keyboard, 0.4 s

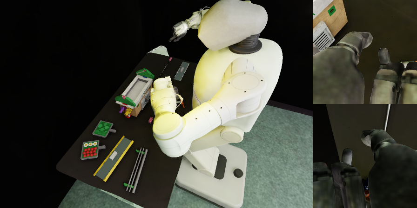R 130 660 1235, -47 85 23, 83 34 45, 27, tips -32 -79 199, -28 -110 198, -15 -76 100, 4 -80 92, 22 -87 79. L 63 727 725, -11 34 93, 72 67 -15, 22, tips -32 89 193, -31 117 192, -12 79 98, 5 80 91, 24 86 80. Camera 863, 0 76 65, 100 0 0

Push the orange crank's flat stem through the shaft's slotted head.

R> z3 L> d53 f46 s10 k8 q6 l21 z2
